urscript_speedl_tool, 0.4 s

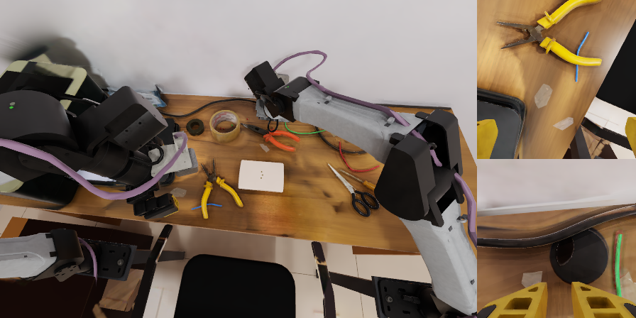R 83 515 421, 7 79 61, 99 4 -16, 17. L -171 400 140, 24 97 7, 32 -1 -95, 94. Camera 552, -5 90 43, 100 5 0

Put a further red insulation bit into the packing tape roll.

speedl(in_tool([-0.006, 0.000, 0.006, -0.01, -0.01, 0.00]), a=5) # right
rq_move(206) # right
speedl(in_tool([0.000, 0.000, 0.000, 0.00, 0.00, 0.00]), a=5) # left
rq_move(0) # left
